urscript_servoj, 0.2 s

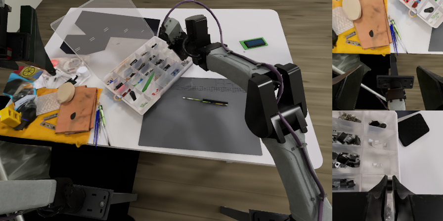R joints 30 153 128 -1 -13 -30, 605 61 65, 65 63 -42, 76 -53 37, 7. L joints 12 85 109 -88 5 9, 271 353 308, 45 0 -89, 1 -100 1, 87. Camera 50 1 561, 45 11 -88, 12 -99 -7
servoj([0.5229, 2.6632, 2.2361, -0.0190, -0.2236, -0.5294]) # right
rq_move(233) # right
servoj([0.2008, 1.4903, 1.9111, -1.5321, 0.0957, 0.1620]) # left
rq_move(0) # left

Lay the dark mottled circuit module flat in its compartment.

servoj([0.5221, 2.6758, 2.2429, -0.0250, -0.2267, -0.5242]) # right
rq_move(255) # right
